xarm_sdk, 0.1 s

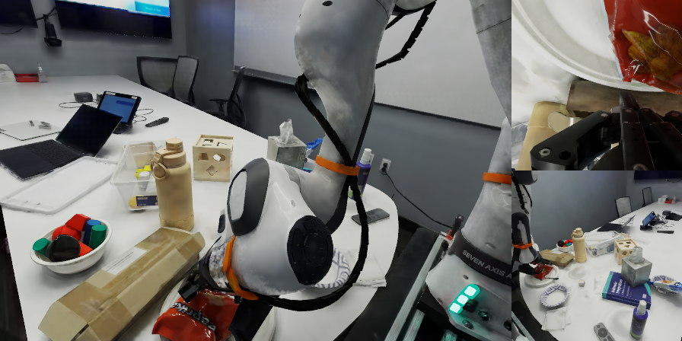R 404 377 52, 69 3 -72, -17 98 -13, 0. Camera 71 564 489, 62 -65 -45, -70 -72 7
arm.set_servo_cartesian([404.0, 377.0, 52.1, -170.0, 42.9, -163.3])
arm.set_gripper_position(0)

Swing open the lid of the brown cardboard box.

arm.set_servo_cartesian([418.3, 385.6, 46.1, -169.7, 42.3, -162.6])
